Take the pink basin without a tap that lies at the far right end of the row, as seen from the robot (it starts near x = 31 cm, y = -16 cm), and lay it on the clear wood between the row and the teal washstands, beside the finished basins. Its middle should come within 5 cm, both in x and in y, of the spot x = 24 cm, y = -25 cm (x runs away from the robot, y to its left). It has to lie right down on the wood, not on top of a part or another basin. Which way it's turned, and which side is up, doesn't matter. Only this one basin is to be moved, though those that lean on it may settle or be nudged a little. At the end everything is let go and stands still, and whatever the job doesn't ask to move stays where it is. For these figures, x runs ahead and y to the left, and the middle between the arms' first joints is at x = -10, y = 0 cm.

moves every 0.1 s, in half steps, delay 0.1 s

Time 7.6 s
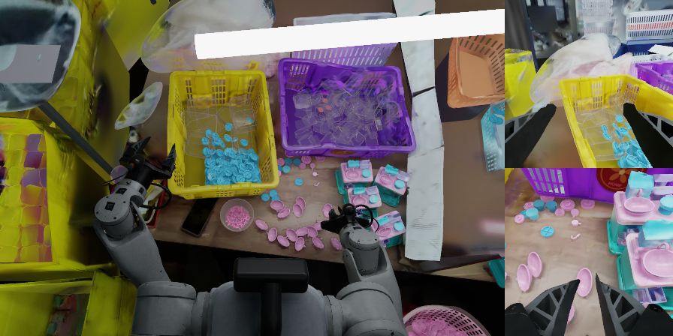C566 R574775336495575566600500507025e593729214 L436716371526524594596502473082e448747252

hold
hold
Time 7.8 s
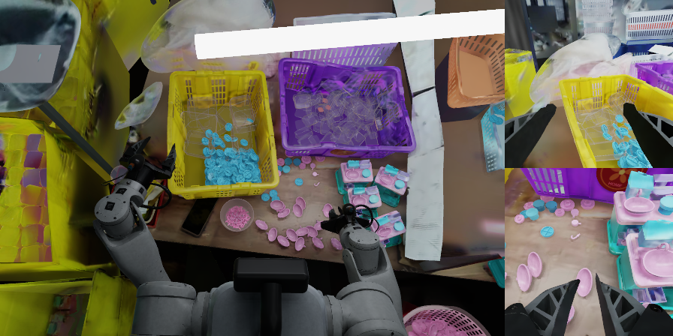C566 R574775336495575566600500507025e593729214 L436716371526524594596502473082e448747252

hold
hold
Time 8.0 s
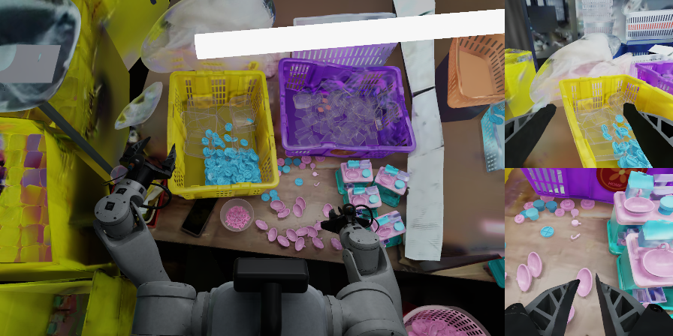C566 R574775336495575566600500507025e593729214 L436716371526524594596502473082e448747252

done
